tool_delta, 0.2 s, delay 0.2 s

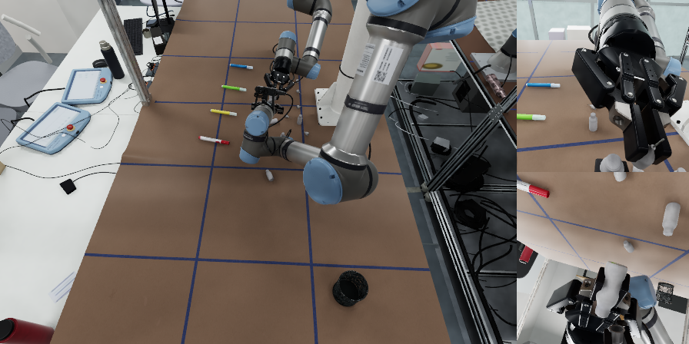R 70 795 940, -20 24 -95, 95 27 -13, 15. L 50 847 948, 19 48 86, 98 0 -22, 21. Camera 1006, 0 82 57, 100 0 0

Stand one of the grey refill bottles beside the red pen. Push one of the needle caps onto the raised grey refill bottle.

R509492500500502476485 L500500500500500500479
